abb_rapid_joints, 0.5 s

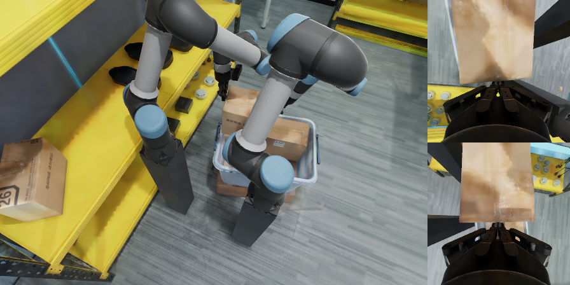R joints -196 -65 109 50 74 64, 383 -148 127, 0 29 -96, 99 15 5, 1. L joints -215 -64 105 51 103 -135, 347 96 128, -17 -16 -97, -97 -15 20, 1. Camera -393 -201 1076, 45 21 -87, 43 -90 0
T_ROB_R: MoveAbsJ [-196.2,-65.0,109.4,50.3,73.9,64.3], vmax, fine, tool0;
T_ROB_R: g_MoveTo 1.1;
T_ROB_L: MoveAbsJ [-215.5,-63.5,105.1,51.1,103.4,-134.7], vmax, fine, tool0;
T_ROB_L: g_MoveTo 1.3;

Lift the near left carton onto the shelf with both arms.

T_ROB_R: MoveAbsJ [-175.4,-62.2,87.3,59.7,75.6,99.1], vmax, fine, tool0;
T_ROB_R: g_MoveTo 0.0;
T_ROB_L: MoveAbsJ [-193.3,-53.8,77.6,75.6,101.4,-99.2], vmax, fine, tool0;
T_ROB_L: g_MoveTo 0.1;
